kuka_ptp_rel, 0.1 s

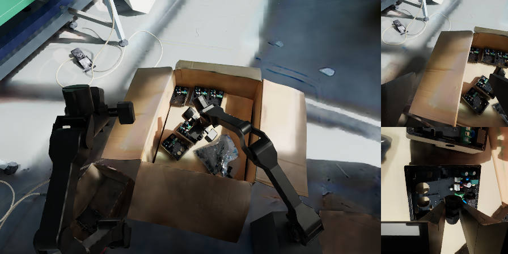R joints 32 159 122 -31 -12 -107, 485 34 79, 22 37 -90, 59 69 42, 12. L joints 0 69 75 -43 0 -1, 355 304 481, 79 -1 -62, 1 -100 2, 86. Camera -48 50 1061, 48 0 -88, -3 -100 -2

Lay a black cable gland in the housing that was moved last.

R: PTP_REL {A1 0.13, A2 1.39, A3 0.86, A4 0.75, A5 0.13, A6 0.25}
R: GRIP(0.0)
